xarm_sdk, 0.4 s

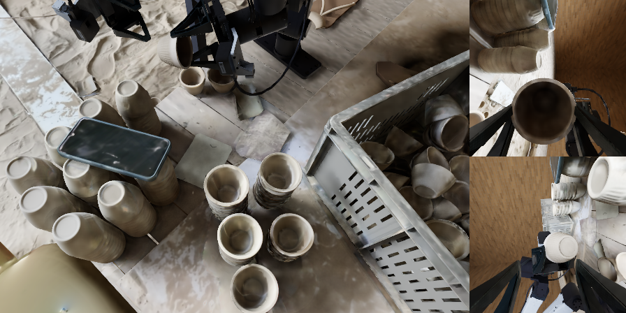R 333 106 202, -4 100 -7, -4 -8 -100, 69. L 294 190 173, 87 -44 -22, 16 -16 97, 68. Camera 513 572 574, -30 -33 -89, -75 67 0
right.set_servo_cartesian([333.4, 105.6, 202.2, -94.3, 2.5, 2.2])
right.set_gripper_position(598)
left.set_servo_cartesian([294.3, 190.1, 172.7, 102.6, -4.0, 62.4])
left.set_gripper_position(585)

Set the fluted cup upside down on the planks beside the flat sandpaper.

right.set_servo_cartesian([331.7, 116.0, 206.9, -90.7, 1.5, 4.2])
right.set_gripper_position(587)
left.set_servo_cartesian([288.2, 186.1, 203.5, 92.3, -0.3, 64.3])
left.set_gripper_position(562)
